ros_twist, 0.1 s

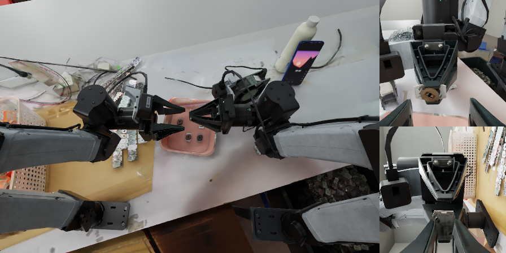R 248 -1 170, -4 100 -1, -3 -1 -100, 16. L 238 38 170, 4 -100 -1, -100 -4 2, 49. Camera 56 -4 554, 39 4 -92, 5 -100 -2

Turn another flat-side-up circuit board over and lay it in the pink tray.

right_twist: {linear: {x: 0.000, y: 0.000, z: 0.000}, angular: {x: 0.00, y: 0.00, z: 0.00}}
right_gripper: {position: 0.009}
left_twist: {linear: {x: 0.004, y: -0.026, z: 0.003}, angular: {x: 0.00, y: 0.00, z: 0.00}}
left_gripper: {position: 0.050}
